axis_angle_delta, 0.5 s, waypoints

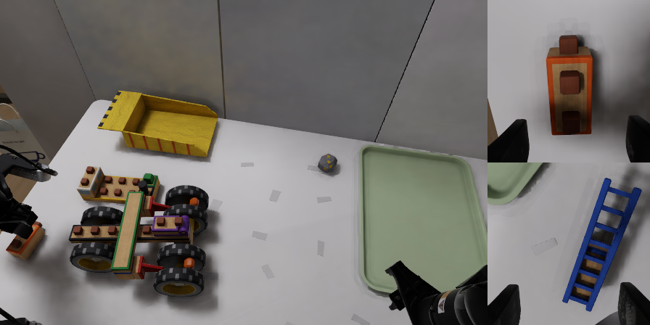R 181 -217 123, 17 8 -98, -70 -69 -18, 57. L 207 492 77, 0 -1 -100, -5 -100 1, 57. Camera -20 -9 693, 61 14 -78, 22 -97 0

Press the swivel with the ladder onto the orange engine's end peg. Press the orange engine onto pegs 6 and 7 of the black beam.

right position: -1.3 0.4 -2.1; rotation: -0.13 0.51 -0.85 17.6; gripper: 5.8
left position: 0.0 0.0 0.0; gripper: 5.7
